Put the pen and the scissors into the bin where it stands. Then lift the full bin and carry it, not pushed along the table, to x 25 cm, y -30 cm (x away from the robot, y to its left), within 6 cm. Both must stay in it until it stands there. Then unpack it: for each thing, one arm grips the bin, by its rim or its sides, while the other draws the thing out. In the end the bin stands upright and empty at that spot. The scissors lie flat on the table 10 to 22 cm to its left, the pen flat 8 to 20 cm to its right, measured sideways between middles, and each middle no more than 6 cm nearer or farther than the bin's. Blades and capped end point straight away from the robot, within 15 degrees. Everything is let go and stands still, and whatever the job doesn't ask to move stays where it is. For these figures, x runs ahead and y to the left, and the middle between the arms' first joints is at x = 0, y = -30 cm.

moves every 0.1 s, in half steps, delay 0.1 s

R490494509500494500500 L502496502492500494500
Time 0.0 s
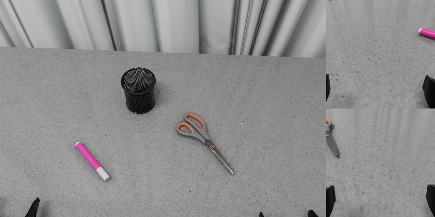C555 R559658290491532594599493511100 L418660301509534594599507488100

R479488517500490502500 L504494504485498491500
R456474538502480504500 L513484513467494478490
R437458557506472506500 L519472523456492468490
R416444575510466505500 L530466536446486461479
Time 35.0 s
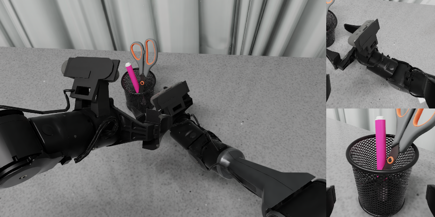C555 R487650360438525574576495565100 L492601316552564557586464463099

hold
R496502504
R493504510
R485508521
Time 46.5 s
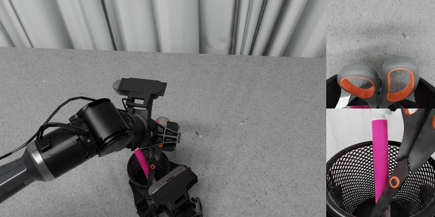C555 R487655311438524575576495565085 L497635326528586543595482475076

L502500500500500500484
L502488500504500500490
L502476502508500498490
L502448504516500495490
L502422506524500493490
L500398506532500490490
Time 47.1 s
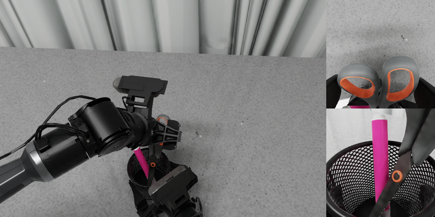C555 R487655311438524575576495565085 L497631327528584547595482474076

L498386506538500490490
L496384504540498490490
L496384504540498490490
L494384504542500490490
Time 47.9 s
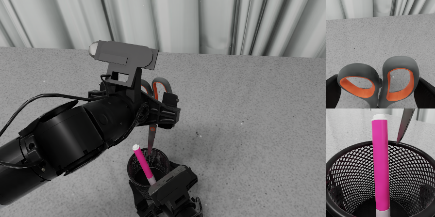C555 R487655311438524575576495565085 L495600328534560572593490465076

L430458498535536554490
L432488494531540562490
L441514489526544567490
L455534484521546565490
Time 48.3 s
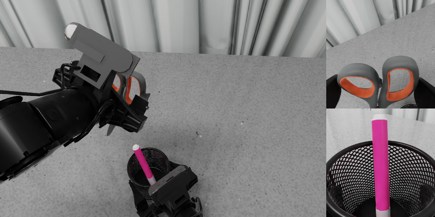C555 R487655311438524575576495565085 L482596325533559574581523446076

L465546482517550565490
L473556479515550563490
L477560477513552563490
L481566475511554561490
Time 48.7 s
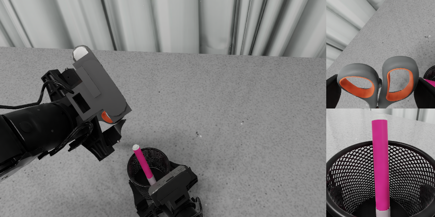C555 R487655311438524575576495565085 L473605320531566569550550429076

L481572475511554559490
L483576475509554560490
L485580477509556558490
L485580477507558558490
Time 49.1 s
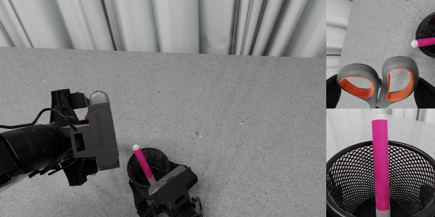C555 R487655311438524575576495565085 L466616314528573562507563422076

L485582475507558556490
L485582475505558556490
L483584475505558554490
L483586475503560554490
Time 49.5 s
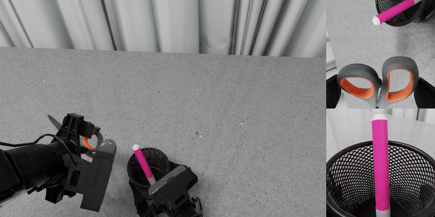C555 R487655311438524575576495565085 L459627310523580555464560428076

L481588475501562554490
L481588475499562554490
L477588473499562554490
L473588473497562554490
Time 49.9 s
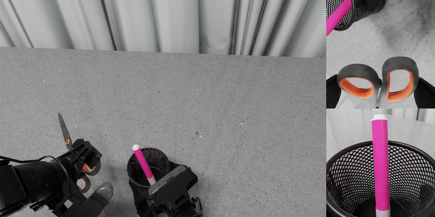C555 R487655311438524575576495565085 L453638306517586549427544448076

L471590474495562554490
L469590474495564554490
L466590472493564554490
L469588474493556550490
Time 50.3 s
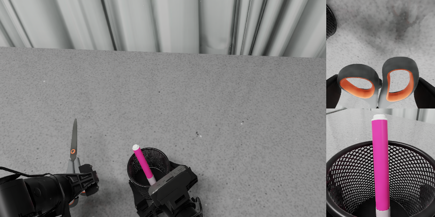C555 R487655311438524575576495565085 L447649303509590543405520478076

L471586478492550544490
L477582485494534532490
L483580491495520524490
L488574495495510518490
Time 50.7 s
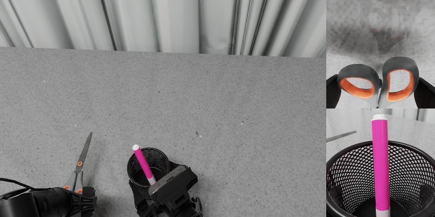C555 R487655311438524575576495565085 L444658302506591540400507499076

L490568497495504516490
L490554497495500514490
L488544497495498512490
L488536495495498512490
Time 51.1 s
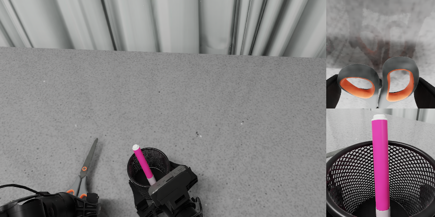C555 R487655311438524575576495565085 L445663302505591540400505501076

L486532495495498512490
L484528495495498512490
L484528495495498514490
L484528495495498514490
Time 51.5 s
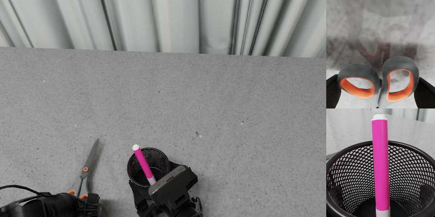C555 R487655311438524575576495565085 L445663302506591540400506502076

L484528495495498514490
L486522495497498510490
L490514497498498506490
L494506496
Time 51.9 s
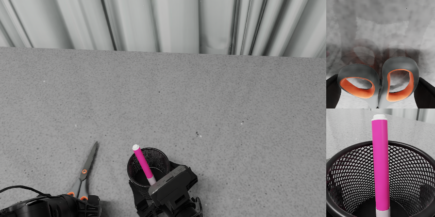C555 R487655311438524575576495565085 L443666301501592539400501501076

L498502498
hold
hold
hold
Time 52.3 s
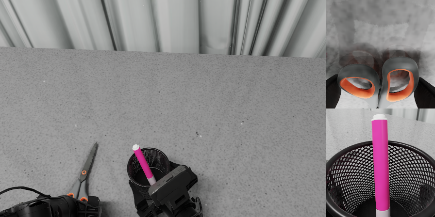C555 R487655311438524574576495565085 L443666301501592539400501501076

hold
L498500500500500502524
L498500500500500502524
L500500500500500500517
hold
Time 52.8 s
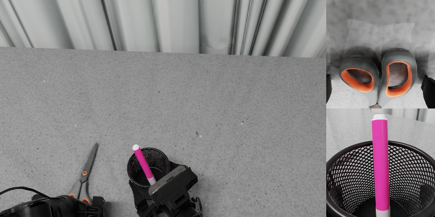C555 R487655311438524574576495565085 L443666301501592539400501501098

hold
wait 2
L500486498
L500474496502500498500
L502446492508500492500
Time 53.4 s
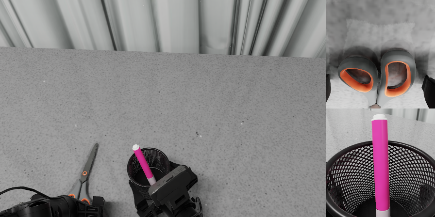C555 R487655311438524574576495565085 L443666301500592539400500500098

L505420490513500485500
L514420491512490471500
L520430497512480463500
L532452504509470449500
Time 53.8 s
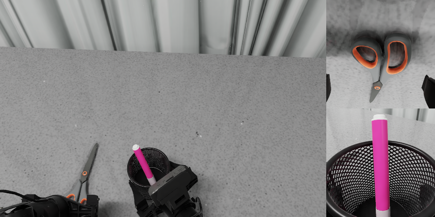C555 R487655311438524574576495565085 L444655299508589545401511496098

L542466508507464440500
L551474513504462432492
L555478513502462428492
L555478515500462426487
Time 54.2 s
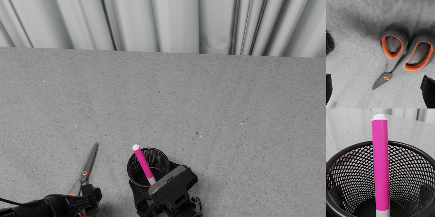C555 R487655311438524574576495565085 L450653299524583550412540476091

L555476515498462424491
L553474517494464422488
L553472515492466422492
L553472515488470421488
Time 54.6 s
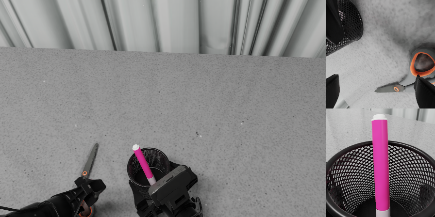C555 R487655311438524574576495565085 L456654301540573555439566456076

L551470513484470421492
L549470511480474419488
L545470510478476419492
L542468508474478417488
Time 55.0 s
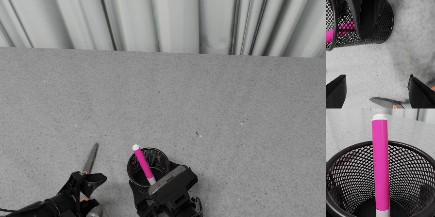C555 R487655311438524574576495565085 L462654302553562558476576440061

L540464506470480417492
L538460504466484420488
L534458502462486420492
L530458502456488422490
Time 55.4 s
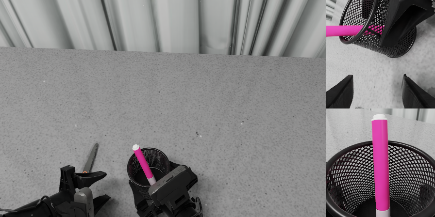C555 R487655311438524574576495565085 L467653304565550557514566426046

L530456500454492422493
L530456496450496427494
L528456497446496429500
L524452503442496429500
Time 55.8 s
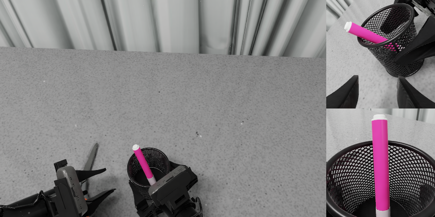C555 R487655311438524574576495565085 L470649305575540553539537416038

L520452507440498433500
L521448513440500435500
L523442519440502435500
L523438525443504437500
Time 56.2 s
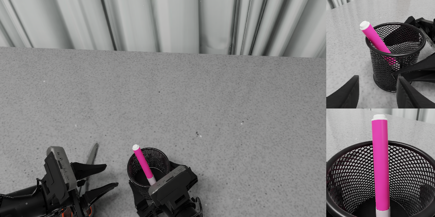C555 R487655311438524574576495565085 L472646306583535544548495413038

L520436529443504439500
L517440525455504448500
L513442519468504458500
L513446511486502469500
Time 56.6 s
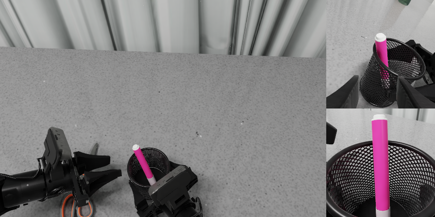C555 R487655311438524574576495565085 L474642310589530535545460420038

L510450505497502474500
L508452504503502478500
L508450504505502480500
L508450504505502480500
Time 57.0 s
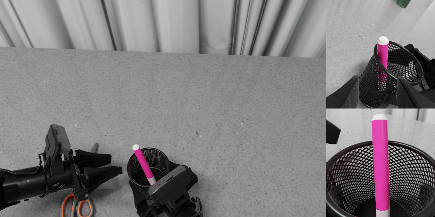C555 R487655311438524574576495565085 L474642311589529534544456422038

L508450502505502480500
L506458502505500482500
L504468502503498486500
L502480502502498492500
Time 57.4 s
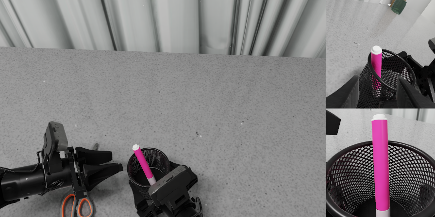C555 R487655311438524574576495565085 L475637311591522534540454421038

L502488500
L502494498
hold
hold
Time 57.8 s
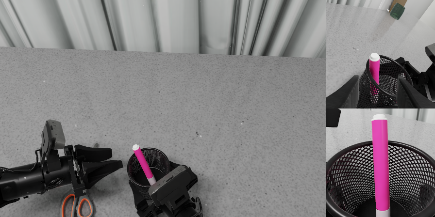C555 R487655311438524574576495565085 L475635311592521534540454421038

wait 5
L506502508500502498500
L513504513500504496500
L529510524500508494500
L540514530500510494500
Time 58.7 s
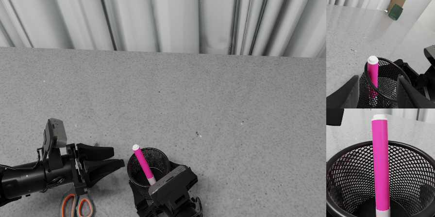C555 R487655311438524574576495565085 L477635313593519532538453420038

L546514528500508496500
L543512522500506496500
L537508514
L531508512
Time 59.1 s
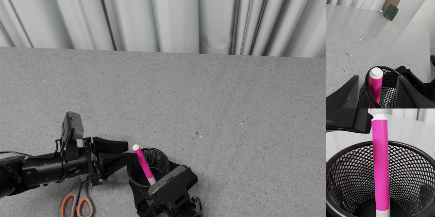C555 R487655311438524574576495565085 L484637316594517528533451419038

L521506509
L512506505
L506504504
hold
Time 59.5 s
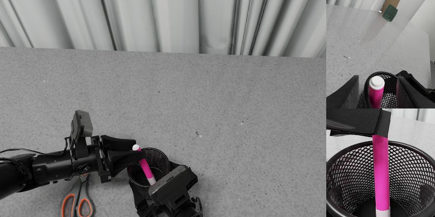C555 R487655311438524574576495565085 L487638318594516529533450420038

hold
hold
hold
L500502498502500502462
L500502498502500502462
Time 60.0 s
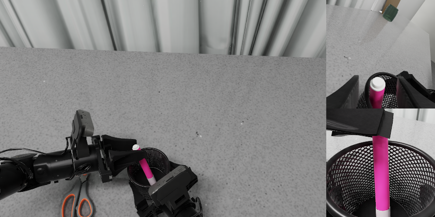C555 R487655311438524574576495565085 L487638318594517529533451419023

L500502498502500502476
L498500500500500500485
L498500500500500500485
L498500500500500500485
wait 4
L498488500
L498476498
L498448496
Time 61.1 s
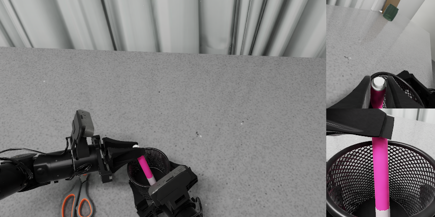C555 R487655311438524574576495565085 L487637318594517529533452419015

L496422498
L496404498
L494398498
L492398500
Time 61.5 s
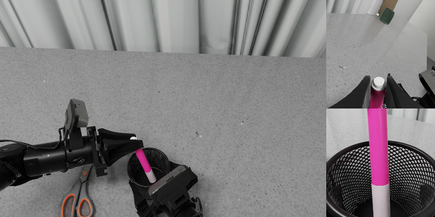C555 R487655311438524574576495565085 L487624317595516527532453417015

L490398503496496500490
L494406506500494502490
L499414510504492502490
L515434513520492501490
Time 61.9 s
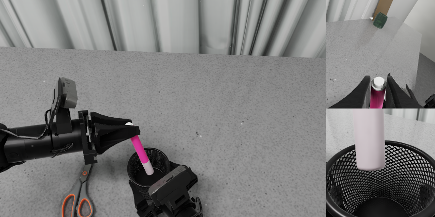C555 R487655311438524574576495565085 L486608315595517525530455416015

L531450514534490500490
R500500500500500500516 L543468514546488504490
R500500500500500500516 L549476517554486505490
R498498500500500502513 L549486519556484507490
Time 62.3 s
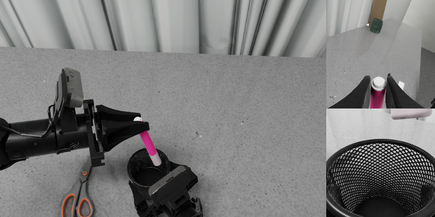C555 R488659310438530573575494566099 L493603312596513526528477407015

R492474508509502510500 L549496519555484511490
R500462502511502511500 L549510517553484515490
R508462492509502510500 L549518513549486519490
R524460467506502508500 L546528508549486525490
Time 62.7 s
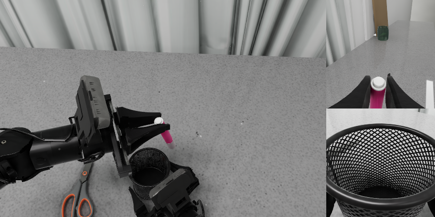C555 R488658310438528573575494566100 L502605312594510532531510405015

R541456446504502506500 L546534504548488530490
R561460441504504506500 L544538500546490534490
R573464444504506504500 L542542496546492536490
R597480475506512504500 L540544492544494540490
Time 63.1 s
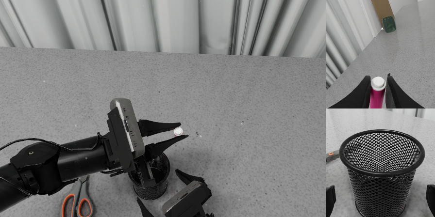C555 R496652300438526574575495565100 L509613312591517537528540413015

R614488502508518506500 L540546490544496542490
R630496533510528505500 L537546488542498544490
R635496549510536505500 L535546484542500546490
R637494557510542505500 L531546482539504548490
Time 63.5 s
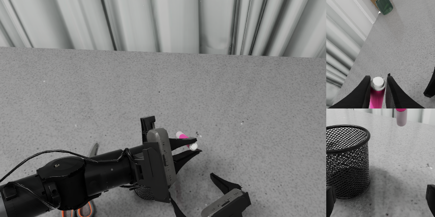C555 R517652303449522583585495553100 L515624310586529542515564425015

R637492557508544504500 L529544482539506550490
R639492553506546502500 L525540483537510552490
R639494547504546500500 L523540483535512554490
R642492539502548500500 L521538479533516552490
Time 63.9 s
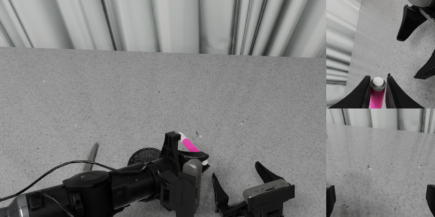C555 R541651313475518595596495526100 L518634308577545544490578438015

R646490534502550500500 L519536477531518552490
R644486526500548500500 L517532479531522552490
R639482523500548500500 L515530481529524551490
R609482518500536500500 L513528481527526551490
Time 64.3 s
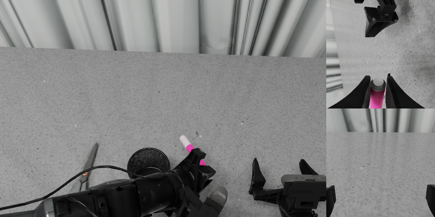C555 R564650317503519598600494498100 L520643305566562543459577451015

R583484516502528500500 L511526481525528551490
R547490512502516502500 L507526484523530551490
R523492511502508502500 L503524486521532551490
R511492509 L501524488519534551490
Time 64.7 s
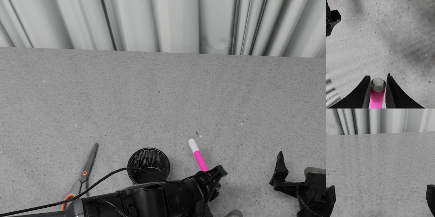C555 R573649318514519597599494487100 L521650302553575538432565467015

R509492512 L497522488519534551490
R509494510 L493522488517536549490
R507494510 L491522490515536549490
R504492508 L488522493512534545490
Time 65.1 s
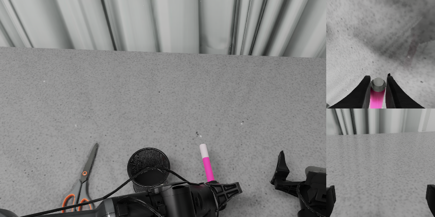C555 R574649319515519597599494486100 L521656300539586533412545487015

R504492506 L486524493512530539490
R502494504 L484528497509520528490
R502496502 L484528501509512518490
R502498500 L484524505509504510490
